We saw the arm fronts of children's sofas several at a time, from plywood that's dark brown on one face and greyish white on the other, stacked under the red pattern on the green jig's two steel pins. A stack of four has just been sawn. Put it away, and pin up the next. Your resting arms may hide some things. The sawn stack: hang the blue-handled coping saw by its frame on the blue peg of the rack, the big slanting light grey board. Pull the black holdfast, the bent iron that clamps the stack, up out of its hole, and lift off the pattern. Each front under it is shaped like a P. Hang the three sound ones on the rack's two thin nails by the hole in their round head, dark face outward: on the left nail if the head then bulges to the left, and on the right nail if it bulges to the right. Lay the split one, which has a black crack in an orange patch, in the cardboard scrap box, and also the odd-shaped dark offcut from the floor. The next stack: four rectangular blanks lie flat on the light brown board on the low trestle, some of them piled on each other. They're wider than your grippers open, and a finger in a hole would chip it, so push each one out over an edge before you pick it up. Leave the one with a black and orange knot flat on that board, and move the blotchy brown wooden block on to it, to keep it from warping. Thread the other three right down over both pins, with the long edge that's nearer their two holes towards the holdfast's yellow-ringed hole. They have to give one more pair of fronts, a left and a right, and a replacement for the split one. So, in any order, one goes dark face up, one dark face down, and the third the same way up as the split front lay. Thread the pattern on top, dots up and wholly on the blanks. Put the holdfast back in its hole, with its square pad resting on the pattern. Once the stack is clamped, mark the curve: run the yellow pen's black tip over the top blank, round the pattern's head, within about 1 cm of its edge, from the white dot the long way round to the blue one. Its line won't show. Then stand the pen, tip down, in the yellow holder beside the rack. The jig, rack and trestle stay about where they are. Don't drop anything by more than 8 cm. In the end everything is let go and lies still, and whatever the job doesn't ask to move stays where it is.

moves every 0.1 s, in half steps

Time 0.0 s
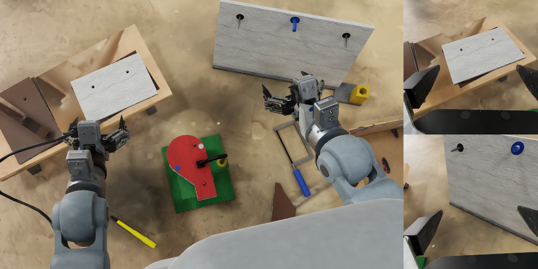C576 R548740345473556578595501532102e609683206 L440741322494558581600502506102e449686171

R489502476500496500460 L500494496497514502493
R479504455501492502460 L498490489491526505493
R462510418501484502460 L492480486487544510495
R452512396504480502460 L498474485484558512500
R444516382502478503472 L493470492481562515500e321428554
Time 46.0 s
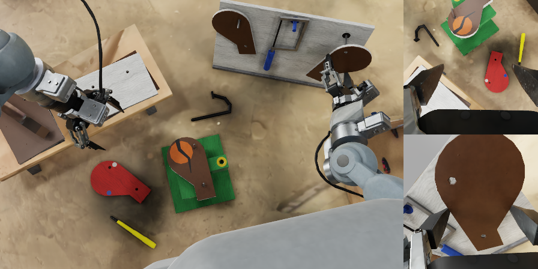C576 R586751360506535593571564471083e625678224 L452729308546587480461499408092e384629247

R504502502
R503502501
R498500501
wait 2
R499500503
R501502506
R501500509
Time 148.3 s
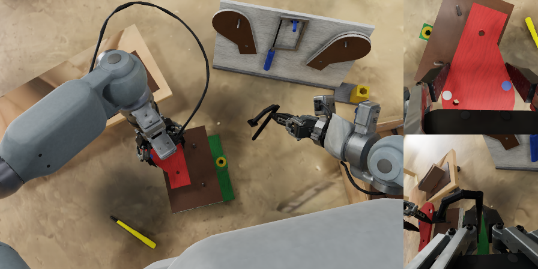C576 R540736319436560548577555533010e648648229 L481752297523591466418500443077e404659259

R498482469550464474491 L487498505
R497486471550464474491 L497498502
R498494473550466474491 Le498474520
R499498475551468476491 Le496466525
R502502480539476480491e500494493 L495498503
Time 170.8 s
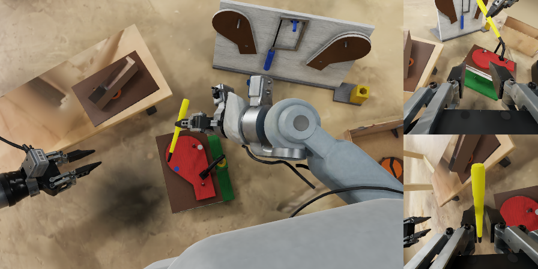C576 R486729312434573518574567506013e607691244 L441726293582539541553473419033e379626207

R506502506512474452490 L463500496506502506500
R501498506517474453490e466486626 L486502499
R502500503523474455490e472476624
R513508506525476451490
R512516498529480458490
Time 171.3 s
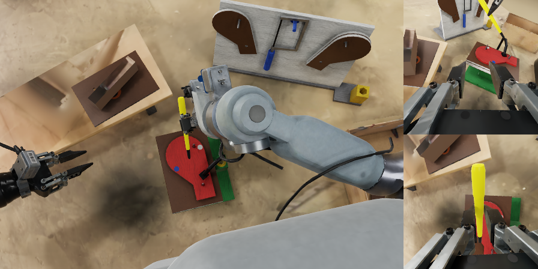C576 R490731314466591523591526532013e598689270 L438726293582540541553476419033e379625206

R512520493535480464490e485474566
R518526483532484472490e510468559
R520522491531486482490
R514518488516492491490
R506510487e505494509
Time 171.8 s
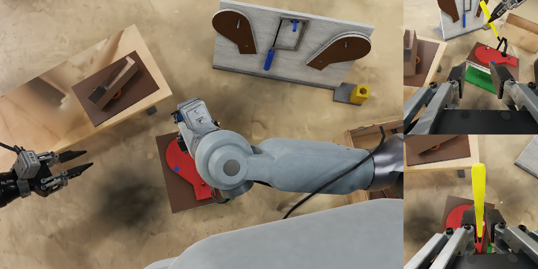C576 R492735312478589541589501545013e597685278 L438726293582540541553476419033e379625206

R502502496e502494511
hold
R503502498
R503502498
R503502498
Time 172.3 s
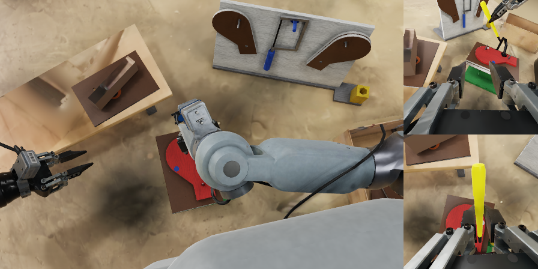C576 R493735312479589541589501545013e598684279 L438726293582540541553476419033e379625206

hold
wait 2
R508518507504500502490
R515534514510500506490
R523550512511502503490e542478501
R520548507508502502490e532480507
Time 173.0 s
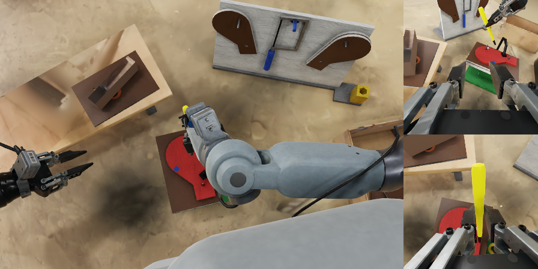C576 R495741314475585547590502544013e603682278 L438726293582540541553476419033e379625206

R515532510508500502490
R508526509
R502524508
R502516508
R499510510
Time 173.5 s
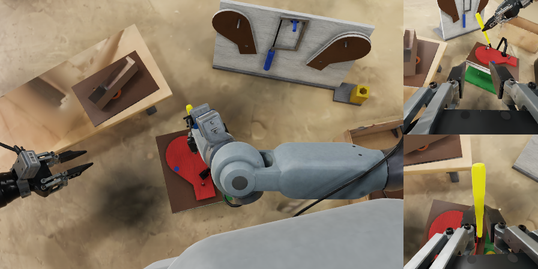C576 R496746317475583549590501544013e606681279 L438726293582540541553476419033e379625206

R496506514
R496506516e494492517
R496506514e495492519
R497506515
R498508513
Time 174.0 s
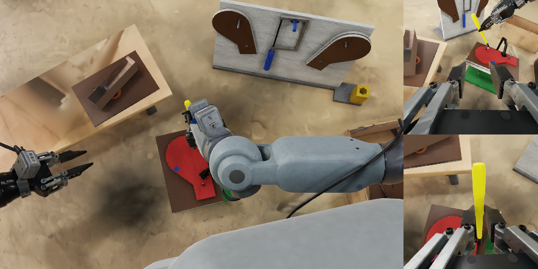C576 R495748320474583549590502544014e605679281 L438726293582540541553476419033e379625206

R499506510
R501502506
R502502503
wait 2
R491500512503492501490
R480498521505486501490
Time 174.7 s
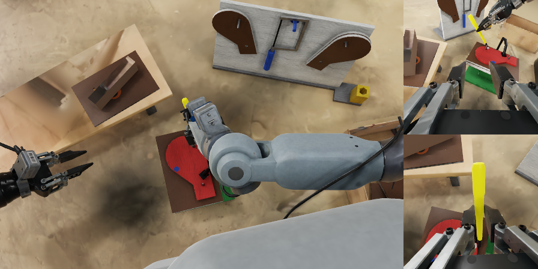C576 R494748321473583549589502546014e605679282 L438726293582540541553476419033e379625206

R474498524505484501490
R473500518505484501490
R472500516505486501490
R470502512503484501490e489480534
R466502508503484501490e487478537
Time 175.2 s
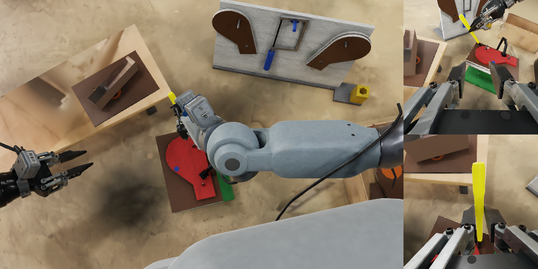C576 R487748325465581548581501558014e603676287 L438726293582540541553476419033e379625206

R466500508504484502490
R463500500502480503490
R468500497503478501490
R468500493503476501490
R465500488503472501490e491464540
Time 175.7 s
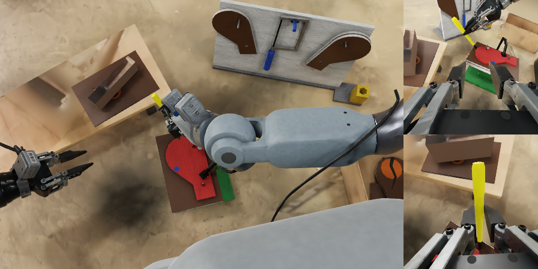C576 R477748325453579541567501574013e601671294 L438726293582540541553476419033e379625206

R467500487503472501490e491458544
R470500487503472501490
R472500484501474502490
R473502481501474502490
R474502478501472502490e485464534
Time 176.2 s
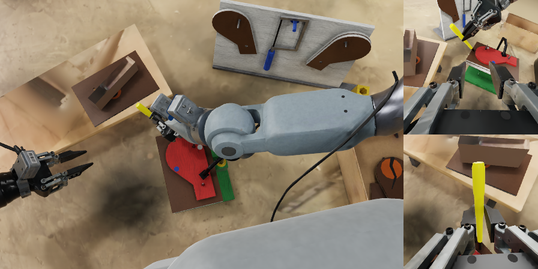C576 R469748321443577529547502588013e599663302 L438726293582540541553476419033e379625206

R475502477501472502490e481460539
R477502476503474501490
R477502476503474501490
R478500469501472502490
R481500471501474502490
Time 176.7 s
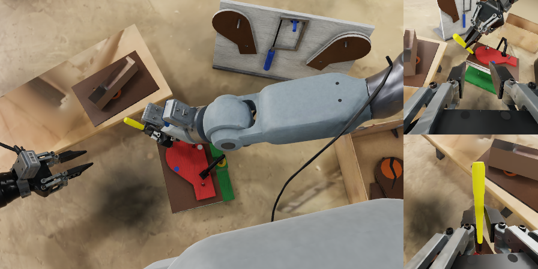C576 R464748314437576516526501597013e596656308 L438726293582540541553476419033e379625206

R483500471501474502490e478468526
R485500470500474500490e476466527
R488502470500474500490
R488502470501474502490
R491502468501474502490
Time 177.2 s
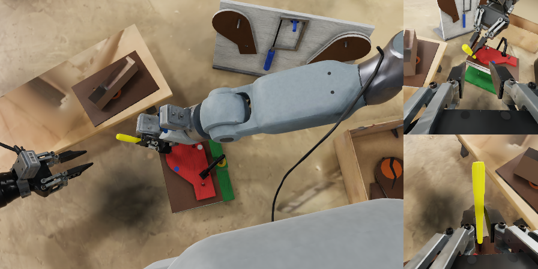C576 R460748306434575499500501600013e591649314 L438726293582540541553476419033e379625206

R494502466501474502490
R496502465500474500490
R498502464500474500490
R500500463501474502490
R503500466501476502490
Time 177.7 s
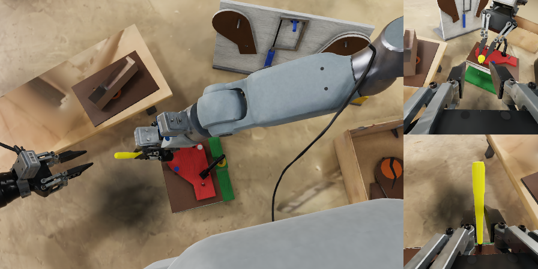C576 R460748297435574484477501597013e587645317 L438726293582540541553476419033e379625206

R506502467498476501490
R506502467498474501490
R508502470500474500490
R511502466500474500490
R513502467500474500490
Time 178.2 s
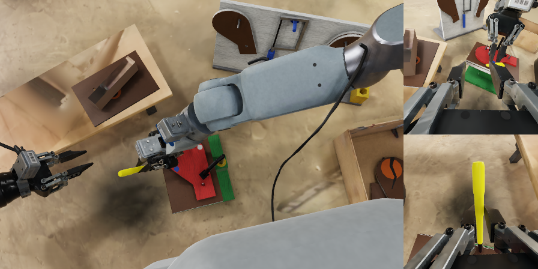C576 R462748289439573470457501590013e583642319 L438726293582540541553476419033e379625206

R515502470501474502490
R518502471501476502490e492498502
R520502470500476500490e494500501
R522502469497474499490
R519500473498474501490
